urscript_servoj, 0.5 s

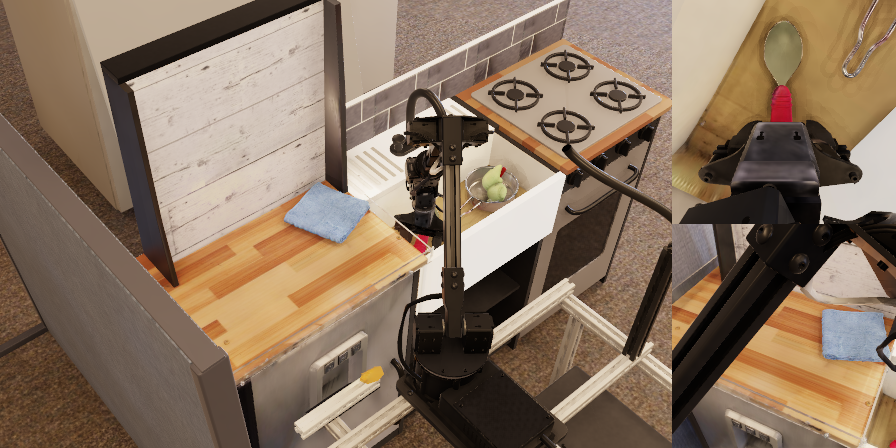R joints -37 46 10 -4 32 21, 282 -224 49, 2 -5 -100, -81 -58 1, 39. Camera -443 537 1134, 56 -44 -71, -62 -79 0
servoj([-0.6508, 0.8007, 0.1723, -0.0691, 0.5655, 0.3644])
rq_move(64)

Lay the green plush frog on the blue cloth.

servoj([-0.6586, 0.5965, 0.2251, -0.0920, 0.6621, 0.1852])
rq_move(60)
